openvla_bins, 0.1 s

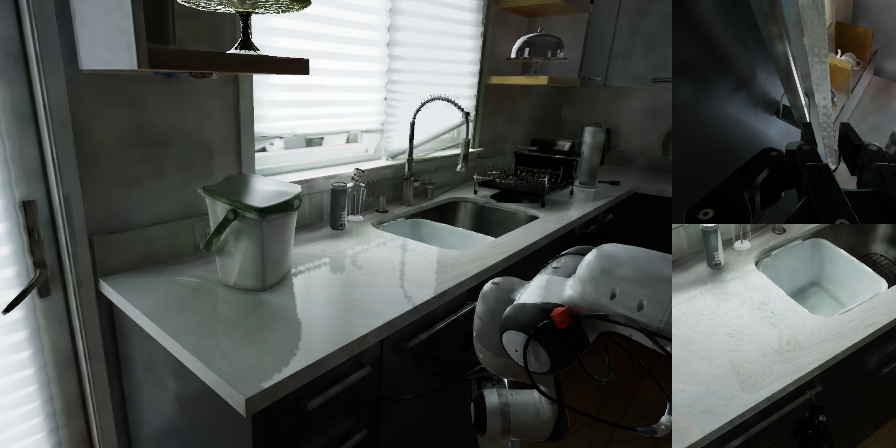R 378 242 1171, 9 -76 64, 75 -37 -55, 24. Camera 470, 2 -96 -29

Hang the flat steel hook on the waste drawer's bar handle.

128 128 128 128 128 128 133
